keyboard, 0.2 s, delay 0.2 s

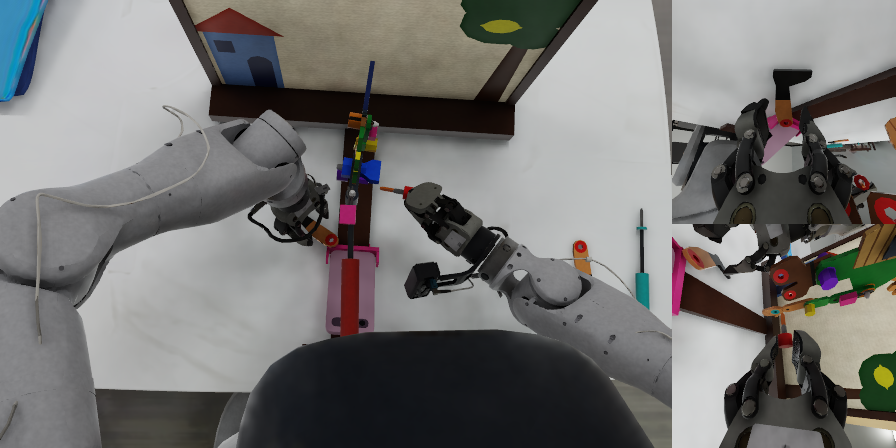R 119 945 202, -78 13 61, 12 -93 35, 19. L -40 1030 177, 23 95 -22, 68 0 73, 39. Camera 1072, 0 99 17, 100 0 0

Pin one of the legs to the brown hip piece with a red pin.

R> x19 L> d1 f5
